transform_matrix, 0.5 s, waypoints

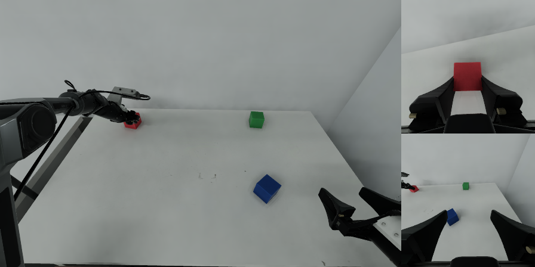R 189 -275 163, 94 10 -32, 8 -99 -8, 94. L 569 316 39, 60 -12 -79, -22 -98 -1, 48. Camera 13 25 506, 72 0 -70, 1 -100 1
right matrix: 0.325 0.084 0.942 0.189 -0.046 -0.993 0.105 -0.275 0.945 -0.078 -0.319 0.163; gripper: 0.094
left matrix: 0.771 -0.215 0.600 0.569 -0.178 -0.976 -0.121 0.316 0.612 -0.013 -0.791 0.039; gripper: 0.048

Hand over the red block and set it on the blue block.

right matrix: 0.300 0.372 0.878 0.225 0.239 -0.921 0.308 -0.218 0.923 0.117 -0.365 0.165
left matrix: 0.708 -0.374 0.599 0.530 -0.329 -0.925 -0.188 0.274 0.624 -0.064 -0.779 0.103; gripper: 0.005
